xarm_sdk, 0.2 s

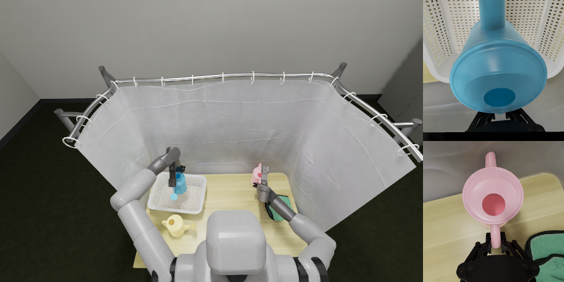R 531 -222 118, 63 -13 -76, -20 -98 0, 15. L 568 293 217, 23 -1 -97, 5 100 0, 15. Camera -95 60 1265, 66 2 -75, 1 -100 -2
right.set_servo_cartesian([530.6, -222.2, 118.3, 179.9, -40.3, -11.3])
right.set_gripper_position(175)
left.set_servo_cartesian([567.8, 292.9, 217.2, 179.7, 13.0, 176.8])
left.set_gripper_position(178)

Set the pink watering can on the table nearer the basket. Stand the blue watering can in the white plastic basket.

right.set_servo_cartesian([530.5, -222.0, 118.0, 179.8, -40.3, -11.3])
right.set_gripper_position(0)
left.set_servo_cartesian([574.3, 295.3, 216.2, 180.1, 13.2, 176.4])
left.set_gripper_position(0)
